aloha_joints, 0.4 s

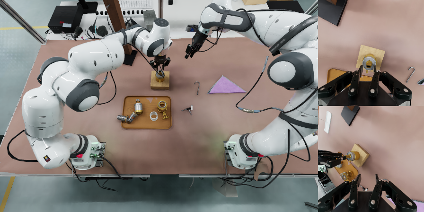R joints 11 30 13 -86 19 109 -20, 585 -190 222, -25 32 -91, 54 -74 -41, 50. L joints -51 39 7 -77 -3 116 -56, 518 15 175, 0 1 -100, 21 -98 -1, 38. Camera -53 17 935, 35 1 -94, -1 -100 -1
[-0.886, 0.680, 0.122, -1.352, -0.050, 2.021, -0.969, 0.43, 0.196, 0.531, 0.221, -1.502, 0.326, 1.906, -0.347, 0.57]

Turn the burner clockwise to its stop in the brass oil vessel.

[-0.884, 0.698, 0.119, -1.378, -0.051, 2.064, -0.970, 0.43, 0.196, 0.531, 0.221, -1.502, 0.326, 1.907, -0.347, 0.57]
